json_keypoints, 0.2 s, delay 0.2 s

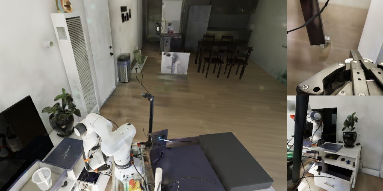R 193 -263 279, -15 7 -99, 98 -14 -16, 0. Camera -61 712 1743, -11 -85 -52, -99 13 0
{"arm": {"points": [210.8, -271.5, 396.9, 182.6, -261.6, 280.3, 202.4, -264.4, 277.0]}}

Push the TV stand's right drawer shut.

{"arm": {"points": [223.8, -274.4, 376.8, 201.9, -268.5, 258.5, 221.7, -270.7, 256.4]}}
